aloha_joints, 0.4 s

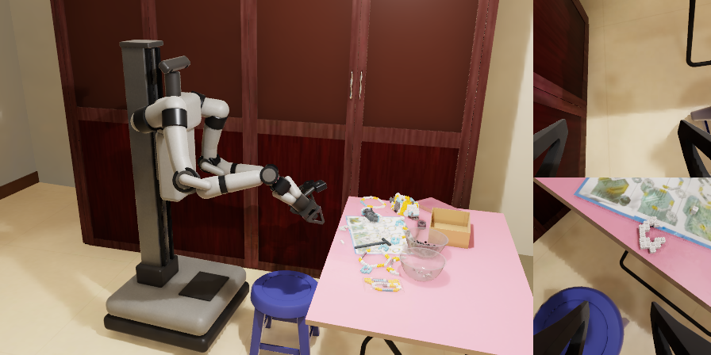R joints -19 20 -18 -97 4 52 -34, 642 -90 45, 52 48 -71, 68 -73 0, 49. L joints 21 16 4 -117 -3 45 -2, 518 279 -88, 73 14 -67, 1 -98 -20, 89. Torso joints 400. Base. Camera 1046 -1746 820, -32 88 -34, 94 34 0
[0.369, 0.275, 0.061, -2.044, -0.045, 0.789, -0.028, 0.99, -0.336, 0.354, -0.320, -1.700, 0.074, 0.900, -0.596, 0.54, 0.400, 0.000, 0.000, 0.000]

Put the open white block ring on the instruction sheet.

[0.369, 0.275, 0.061, -2.044, -0.045, 0.789, -0.028, 0.99, -0.336, 0.354, -0.320, -1.700, 0.073, 0.900, -0.596, 0.53, 0.400, 0.019, 0.005, 0.000]
